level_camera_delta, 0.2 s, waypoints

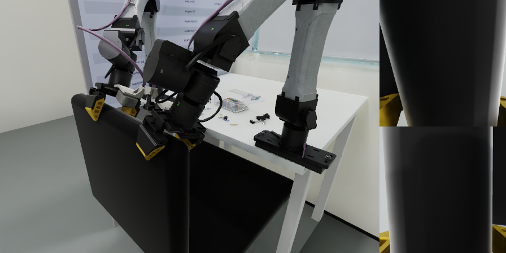R -57 249 399, -46 89 3, 66 33 67, 70. L -217 243 558, -24 86 -44, -67 -48 -57, 75. Camera 330, 0 43 90, 100 0 0

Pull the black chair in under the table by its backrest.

R510498544505520501461 L515495534504510499489
